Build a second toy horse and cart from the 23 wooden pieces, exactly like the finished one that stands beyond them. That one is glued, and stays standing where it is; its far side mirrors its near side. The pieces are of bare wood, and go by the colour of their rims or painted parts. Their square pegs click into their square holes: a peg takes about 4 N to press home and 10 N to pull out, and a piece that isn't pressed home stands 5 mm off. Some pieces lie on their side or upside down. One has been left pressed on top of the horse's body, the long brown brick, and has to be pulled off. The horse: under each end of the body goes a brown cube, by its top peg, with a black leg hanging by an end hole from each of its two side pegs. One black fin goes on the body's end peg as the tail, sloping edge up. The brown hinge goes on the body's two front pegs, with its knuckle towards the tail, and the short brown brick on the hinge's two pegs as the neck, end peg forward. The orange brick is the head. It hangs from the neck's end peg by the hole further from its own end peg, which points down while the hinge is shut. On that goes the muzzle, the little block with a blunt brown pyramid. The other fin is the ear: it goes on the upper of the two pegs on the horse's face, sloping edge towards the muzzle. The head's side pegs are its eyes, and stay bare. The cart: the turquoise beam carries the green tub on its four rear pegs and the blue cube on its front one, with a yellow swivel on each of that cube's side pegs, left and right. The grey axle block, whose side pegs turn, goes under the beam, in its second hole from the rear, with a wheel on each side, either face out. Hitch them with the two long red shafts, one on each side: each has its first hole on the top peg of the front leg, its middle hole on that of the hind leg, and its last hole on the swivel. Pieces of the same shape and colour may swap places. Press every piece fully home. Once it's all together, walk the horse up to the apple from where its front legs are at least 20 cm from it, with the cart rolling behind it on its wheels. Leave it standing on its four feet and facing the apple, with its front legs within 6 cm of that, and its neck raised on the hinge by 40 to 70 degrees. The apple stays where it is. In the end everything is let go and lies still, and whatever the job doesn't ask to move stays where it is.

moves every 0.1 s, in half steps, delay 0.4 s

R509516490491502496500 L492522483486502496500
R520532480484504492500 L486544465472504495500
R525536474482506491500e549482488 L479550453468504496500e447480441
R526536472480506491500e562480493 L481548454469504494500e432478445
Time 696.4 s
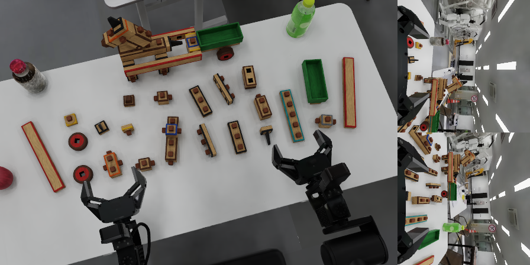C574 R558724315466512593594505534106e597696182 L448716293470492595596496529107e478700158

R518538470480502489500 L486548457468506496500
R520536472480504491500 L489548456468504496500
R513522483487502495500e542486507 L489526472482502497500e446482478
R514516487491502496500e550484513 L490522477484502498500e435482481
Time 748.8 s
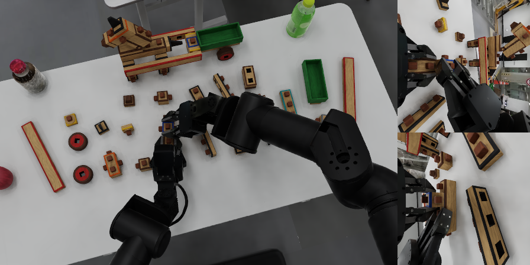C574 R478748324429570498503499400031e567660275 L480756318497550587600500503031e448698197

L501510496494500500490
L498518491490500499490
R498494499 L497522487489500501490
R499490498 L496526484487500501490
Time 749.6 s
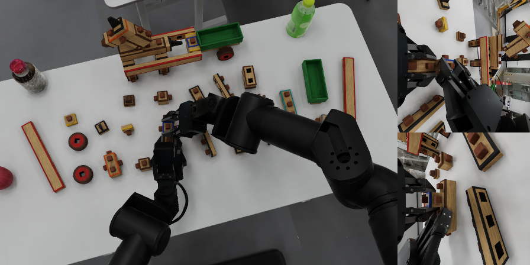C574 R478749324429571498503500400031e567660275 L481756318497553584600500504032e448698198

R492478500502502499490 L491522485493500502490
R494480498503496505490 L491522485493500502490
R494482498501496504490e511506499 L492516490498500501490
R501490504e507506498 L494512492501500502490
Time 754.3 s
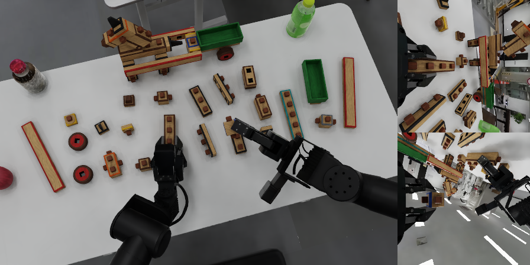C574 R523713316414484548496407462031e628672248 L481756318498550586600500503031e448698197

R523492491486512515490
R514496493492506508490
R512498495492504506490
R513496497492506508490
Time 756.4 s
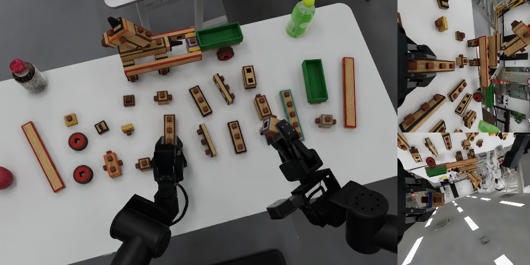C574 R546705313450480584538407500031e639669234 L481756318498550586600500503031e448698197

R553524487476518523490
R555530485476518523490
R557536486474516520490
R559538486474516520490
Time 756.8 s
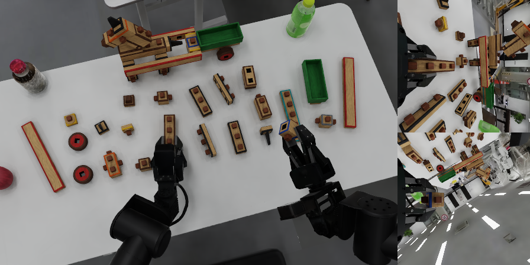C574 R558708310466490594556418512031e643666230 L481756318498550586600500503031e448698197

R562540485474518520490
R562542485474518520490e513482481
R561542487474518520490e513482483
R564544486474518520490
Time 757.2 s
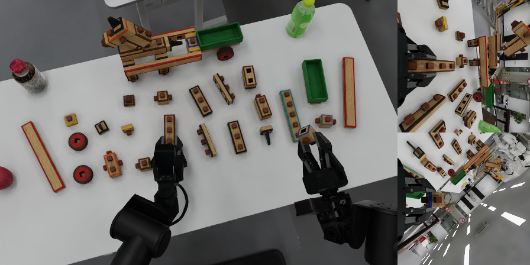C574 R568714308477502597569430517031e645662228 L481756318498550586600500503031e448698197

R562542485474516520490
R562542485474516520490
R562542485475518518490
R562542485475518518490
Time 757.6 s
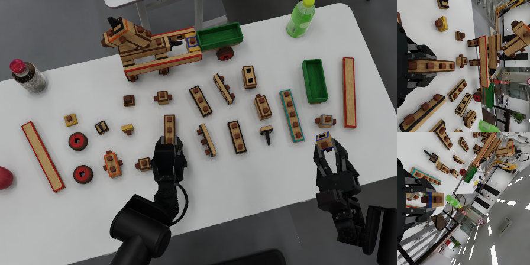C574 R580722306489518598582446519031e648658225 L481756318498550586600500503031e448698197

R562540485474516520490
R564540486474516520490
R562540485474516520490
R562540485474516520490
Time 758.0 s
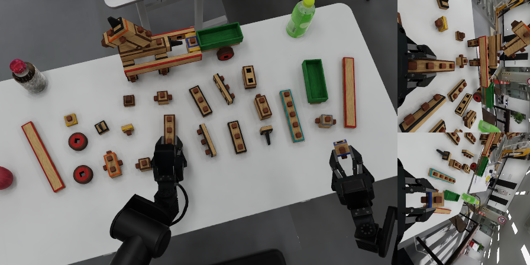C574 R594731303498538593592466516031e651652225 L481756318498550586600500503031e448698197

R562538485475518518490
R562540485475518518490
R555538485477514519490
R539524492485508511490
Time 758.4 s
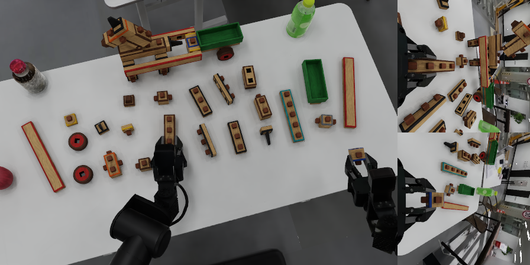C574 R605738300501553585598482510031e652647226 L481756318498550586600500503031e448698197

R524526494493506504490
R516534494495504503490
R514536495493504504490
R511528497495504503490
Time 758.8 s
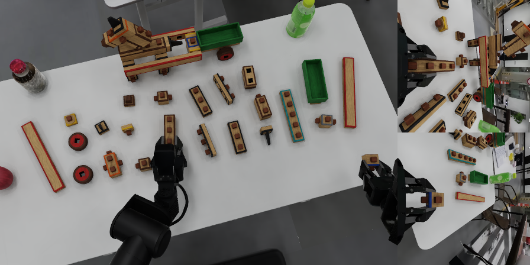C574 R616746298501568574600498500031e653642227 L481756318498550586600500503031e448698197

R506514502
R500514500
R498514499
R498516499
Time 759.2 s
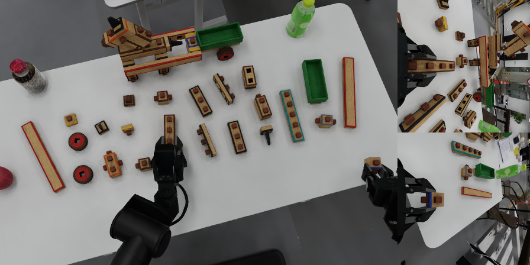C574 R619752297502570571600500498031e653644226 L481756318498550586600500503031e448698197

R500516500
R500516500
R500516500
R500512500
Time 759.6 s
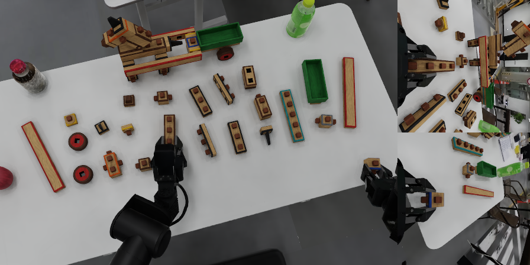C574 R619755297502570571600500497031e652647225 L481756318498550586600500503031e448698197

R501506498
hold
hold
R500502500500500500520 L500500500500500500519
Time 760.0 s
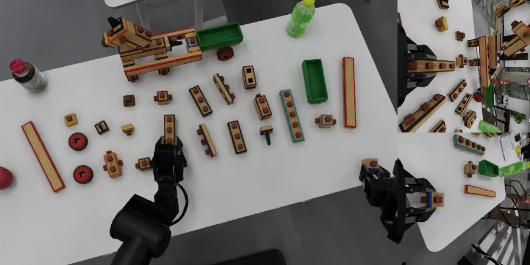C574 R619757297502570571600500497031e652649224 L481756318498550586600500503031e448698197

R500502500500500500520 L500502500500500500519
R499498496500500500517 L501480488500500500516
R498494491499500502505 L503458474501500498505
R499492489 L504442468494500498500
R501494490 L505442464486500498500
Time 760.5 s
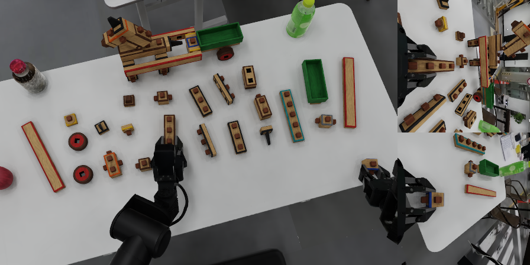C574 R620758297502570571600500497045e652649224 L481757318497551586600500503045e447698196

R501494490 L506446479478500498500
R503494490 L503462490469500498500
R503494490 L501460504468500498500
R501494490 L502458509468500498500
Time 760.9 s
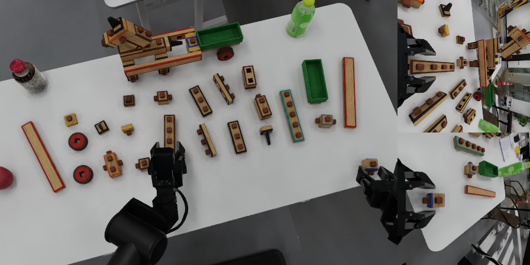C574 R619756296501570571600501497049e652648224 L481749312497555584600500504049e443697194

R501492490 L502464509468498498500
R501492488 L500470508468498498500
R503494488 L500480506466500497500
R501494488 L500486506466498497500
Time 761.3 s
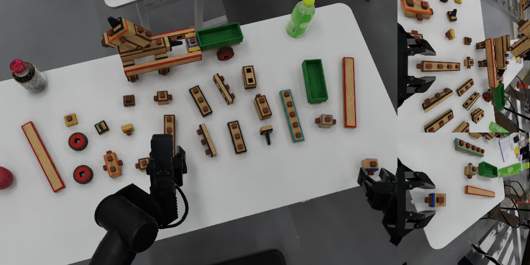C574 R619755295501570571600501497049e653646224 L481744308497574567600500504049e442695200

R501492490 L501498504466498497500
R501494490 L503508503466500497500e506456572
R501494490 L499518502468500498500e496448569
R500494492 L493522502473502501500
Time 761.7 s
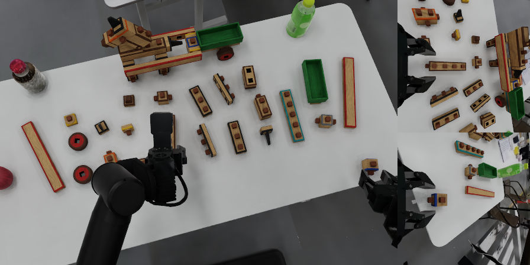C574 R619753293501570571600501497049e653645225 L481741306497589545600501504049e447692214

R500496494 L500520500477502500500
R502498494 L504514501482502499500
R502498494 L504512501485502500500e497462536
R501496496 L504510501488502499500e491460533
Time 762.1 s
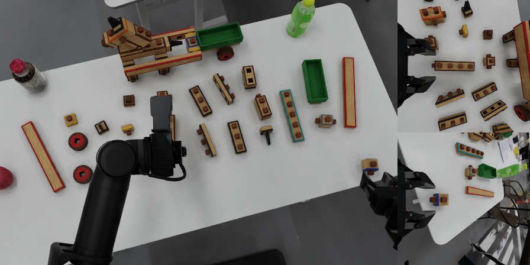C574 R619752291501570571600501497049e653643225 L481744305499598521600500504049e450684227

R501498496 L493510502489502503500
R501498496 L495510503489500501500
R502498494 L504510501490502499500
R501498496 L501504502494502500500
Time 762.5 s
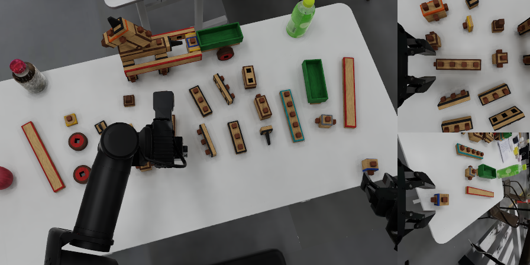C574 R619751291501570571600501497049e653642226 L482748304501600507600499503049e452677235

L503498505e493482511
L503496503e488488505
L493498502
L499498504
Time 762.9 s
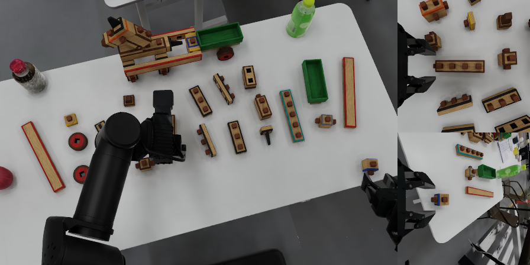C574 R619751290501570571600501497049e653641226 L481751304500600499600500503049e454672240

L503496505
L504496501
hold
hold
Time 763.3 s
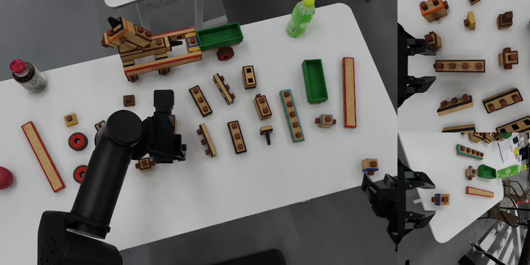C574 R619751290502570571600501497049e653641226 L481751304500600499600500503049e453670241

hold
hold
hold
L500516500
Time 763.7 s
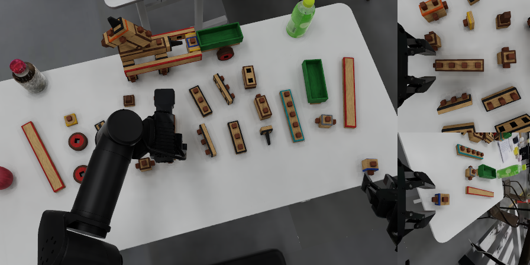C574 R619751290502571571600501497049e653641226 L482750304500600500600500502049e453670241

L498530499
L499530498
L500524500
L500518500
L501516498
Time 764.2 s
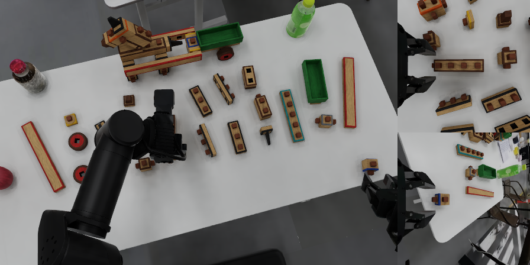C574 R619751290502571571600501497049e653641226 L481752305501600500600499503049e454670241

L501516498
L501514498e498490506
L500514500e498490506
L489512501
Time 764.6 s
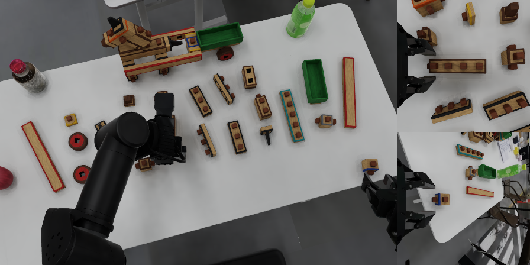C574 R619751290502571571600501497049e653641226 L481757304500600500600500503049e455670242

L496506499499500502460
L502502501500500500460
L502500501500500500463
L502500501500500500469
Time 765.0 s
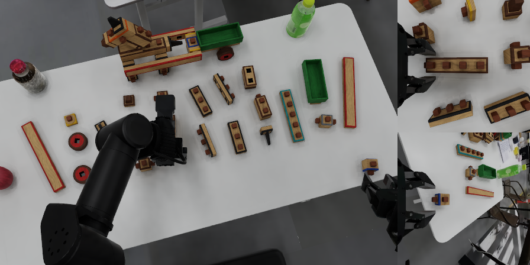C574 R619751290502571571600501497049e653641226 L481760304501600500600499503049e455669243

L502500499500500500469
L502500499500500500469
hold
hold
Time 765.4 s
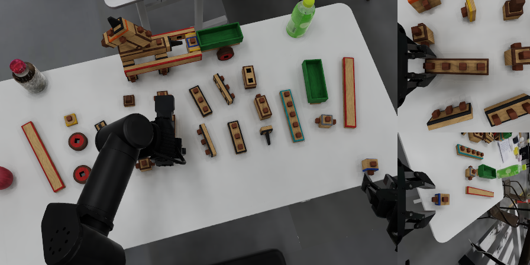C574 R619751290502571571600501497049e653641226 L481760304500600500600500503032e456668243

hold
hold
L500476500
L500450500
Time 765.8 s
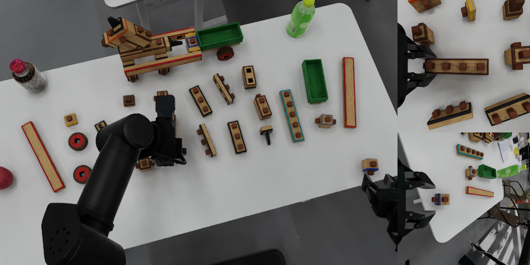C574 R619751290502571571600501497049e653641226 L481760304500600500600500502032e455669243

L496446501501512498490
L494454500501524498490
L486466505502534501490
L486478507502538501490
L483482504501538502490
L483482504501540504490e483448518
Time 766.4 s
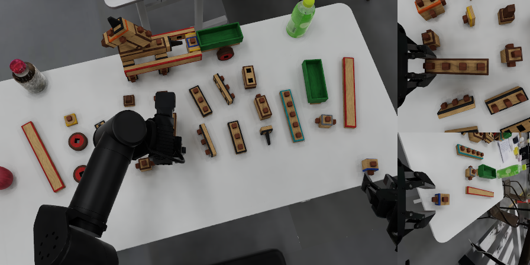C574 R619751290502571571600501497049e653641226 L481751303501600499600499495032e452667243

L483484502501540504490e479446517
L472484505504540507490
L474484504503540505490
L481484501501540502490
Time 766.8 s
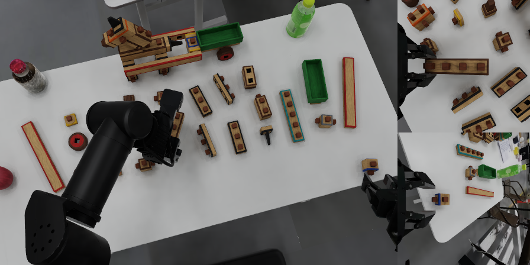C574 R619751290502571571600501497049e653641226 L480748303503600499596497471032e450661245

L483484502501540502490
L479486501501538502490
L479486501501538502490
L479486501501540502490e481456503
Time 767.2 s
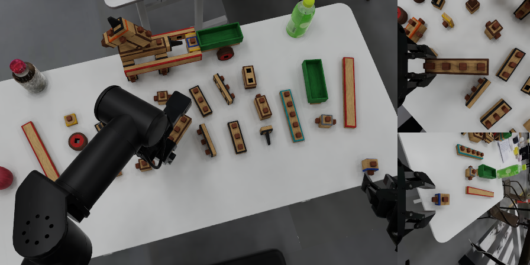C574 R619751290502571571600501497049e653641226 L476745304501600500581499442032e446651248

L482486499501540504490
L477486500501538504490
L479486501499538502490
L477488500499538502490
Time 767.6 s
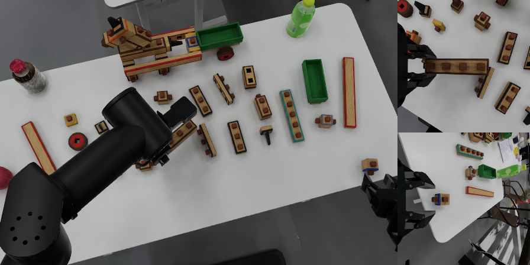C574 R619751290502571571600501497049e653641226 L474743304502600500565499424032e442645248

L479488501501538502490
L480490499501538502490
L482492499499538502490
L482494499499538502490
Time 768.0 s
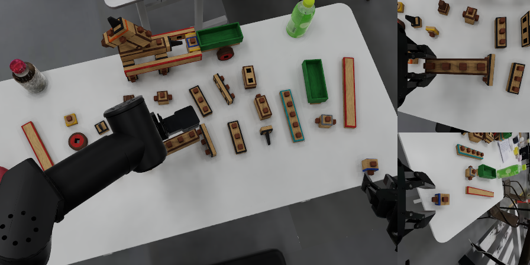C574 R619751290502571571600501497049e653641226 L471741304501600499540499408032e438638248

L480494499501538502490e480490489
L480496499499536502490e478494488
L482498497500536500490
L482498499500538500490
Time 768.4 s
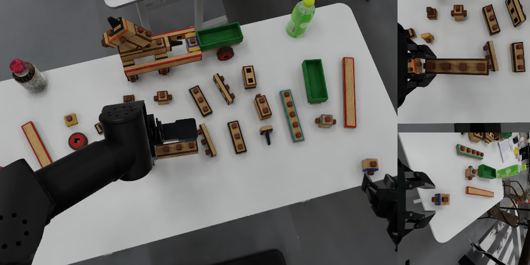C574 R619751290502571571600501497049e653641226 L469740304501600500512500401032e435633247

L480498499499536502490
L479500501501536502490
L479502501499536502490
L477502502499536502490
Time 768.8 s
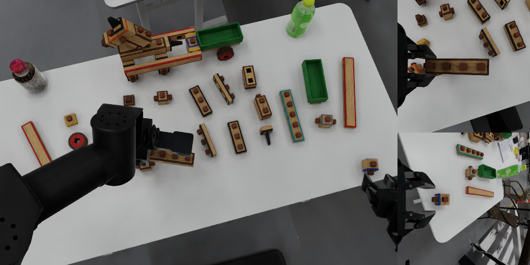C574 R619751290502571571600501497049e653641226 L466739303501600500484500401032e432631245

L479500503502536501490
L481500501500536500490
L479502503499536502490
L480502505501536502490
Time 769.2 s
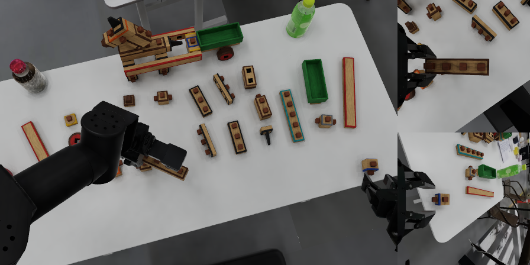C574 R619751290502571571600501497049e653641226 L464740303501600499457500410032e431630244

L483504502502538501490
L484504500499538502490
L482504499499536502490
L483504502500536500490e507514504
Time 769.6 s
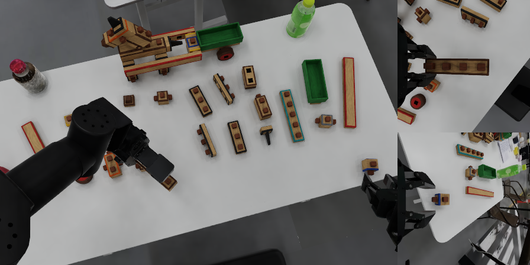C574 R619751290502571571600501497049e653641226 L461740303501600500431500428032e431630244

L481504501499536502490e509514504
L489504503500536500490
L491506504502538501490
L485510502502536501490
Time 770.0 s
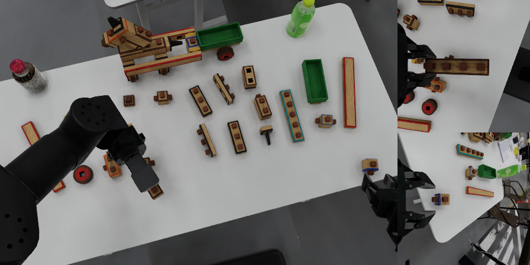C574 R619751290502571571600501497049e653641226 L457740303500600499413500451032e433631246

L488516497499520502490
L494516500
L498516499
L498516499500502500490
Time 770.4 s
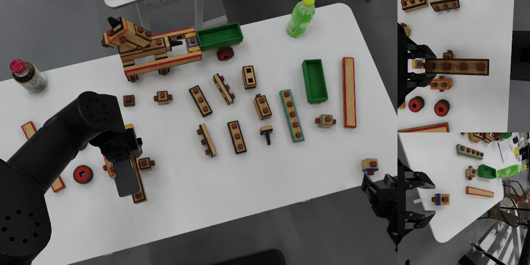C574 R619751290502571571600501497049e653641226 L455742303501600500403501477032e436633247

L498516499e501522498
L496516499e501522498
L500510500
hold
